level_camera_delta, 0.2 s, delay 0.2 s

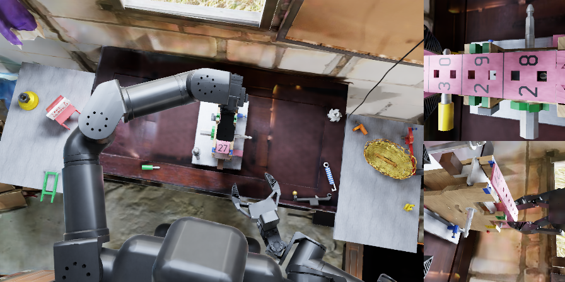R 113 1213 129, -31 23 92, 95 1 31, 94. L 54 1170 366, 3 97 26, -99 -1 13, 40. Camera 1376, 0 98 19, 100 0 0

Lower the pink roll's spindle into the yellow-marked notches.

R500500500500500500499 L500516501500500500460
